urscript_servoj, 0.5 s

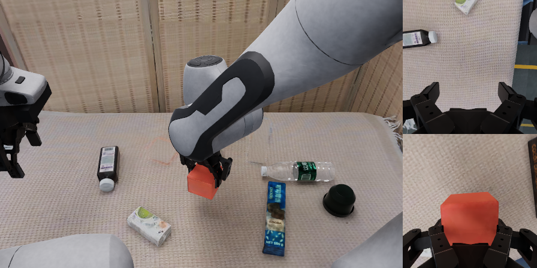R joints 14 -2 23 -147 3 144 20, 350 15 133, -3 0 -100, -51 -86 2, 60. L joints 11 -42 13 -158 10 116 62, 293 388 282, 1 1 -100, -100 1 -1, 85. Camera -156 42 725, 75 -3 -66, -4 -100 0
servoj([0.2472, -0.0287, 0.3970, -2.5718, 0.0448, 2.5154, 0.3564]) # right
rq_move(75) # right
servoj([0.1889, -0.7357, 0.2305, -2.7534, 0.1770, 2.0299, 1.0768]) # left
rq_move(0) # left

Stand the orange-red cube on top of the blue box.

servoj([0.2310, -0.2313, 0.3159, -2.7790, 0.1331, 2.5550, 0.1693]) # right
rq_move(195) # right
servoj([0.1889, -0.7357, 0.2305, -2.7534, 0.1770, 2.0290, 1.0768]) # left
